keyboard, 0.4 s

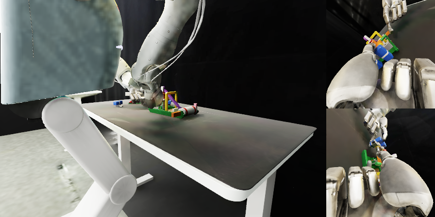R -59 114 851, -30 22 93, -34 -93 11, 31, tips -38 -76 202, -33 -111 201, -18 -75 101, 2 -78 93, 20 -85 82. L -90 128 976, 47 -4 -88, 2 100 -3, 68, tips -56 63 199, -56 142 199, -21 77 100, 0 79 94, 18 86 83. Camera 200, 0 19 98, 100 0 0

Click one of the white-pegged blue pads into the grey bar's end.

R> z2 L> a3 w7 z3
